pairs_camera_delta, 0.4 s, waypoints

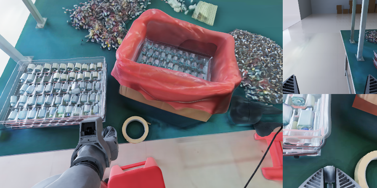R -125 142 499, -6 -7 100, 99 -9 5, 18. L -711 188 162, -14 -67 73, 99 -7 13, 119. Camera 547, 6 -45 -89

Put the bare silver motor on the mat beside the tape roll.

R: position x=+0 y=-2 z=+0 rotation rx=+0.2 ry=+0.0 rz=+0.1 grip=-6
